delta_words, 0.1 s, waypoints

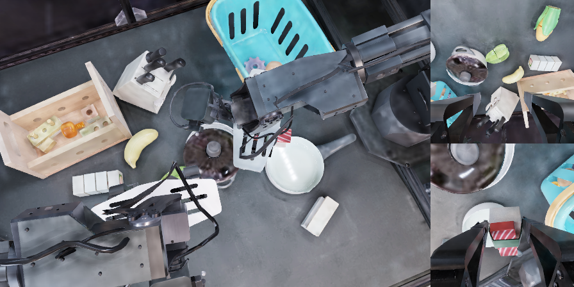R 83 574 184, 9 98 15, 20 -16 97, 38. L -77 506 82, -11 93 36, -97 -2 -24, 63. Camera 704, 1 96 27, 100 -1 0

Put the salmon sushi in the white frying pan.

R right 50 down 20 near 20 tipaway 2 ccw 28 tipright 8 close 38 L left 2 down 4 near 2 tipleft 2 open 1
